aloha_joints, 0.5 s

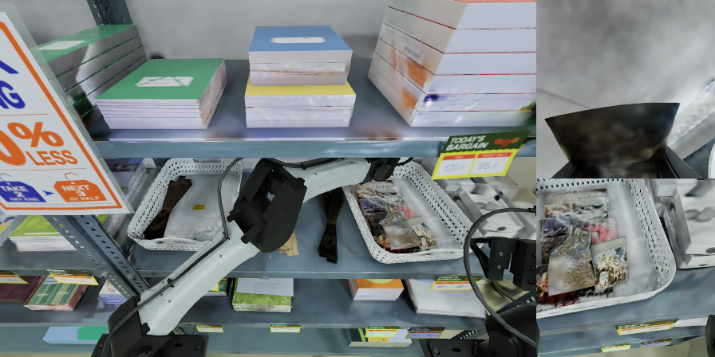R joints 17 5 35 -68 18 12, 134 -325 186, 81 -9 -58, -9 -100 2, 98. L joints -55 156 144 -21 -57 26, 491 -142 154, 95 12 -29, -17 -60 -78, 38. Camera -99 77 550, 75 2 -67, 2 -100 -2
[-0.961, 2.729, 2.521, -0.371, -1.002, 0.461, 0.38, 0.289, 0.084, 0.614, -1.185, 0.322, 0.212, 1.00]

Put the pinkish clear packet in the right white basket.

[-1.020, 2.704, 2.401, -0.080, -0.833, 0.439, 0.31, 0.289, 0.084, 0.614, -1.185, 0.322, 0.212, 1.00]
